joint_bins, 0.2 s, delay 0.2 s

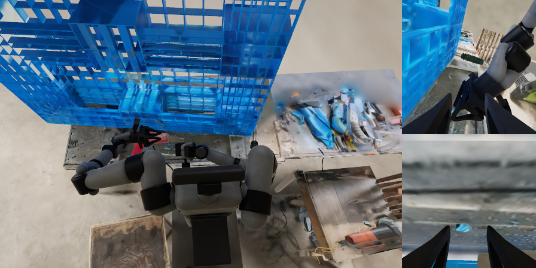R joints -7 21 -62 -114 -108 -22 -82, 350 81 13, 47 -2 -88, 4 100 0, 39. L joints -19 71 -48 -88 70 -29 -85, 357 206 164, -1 -100 0, -97 1 26, 34. Camera -181 26 1202, 46 -2 -89, -6 -100 -1

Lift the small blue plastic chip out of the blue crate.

130 129 128 130 126 129 133 110 128 128 128 128 128 128 128 98
